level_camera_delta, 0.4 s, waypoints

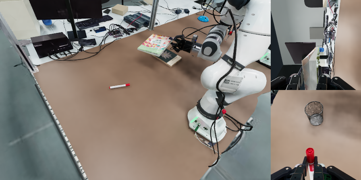R 836 560 1152, -11 87 -47, -89 13 44, 15. L 306 571 986, -83 6 56, 5 100 -3, 29. Camera 773, 6 76 65, 100 -8 0

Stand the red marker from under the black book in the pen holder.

R471484450483494517485 L552495527502516502471
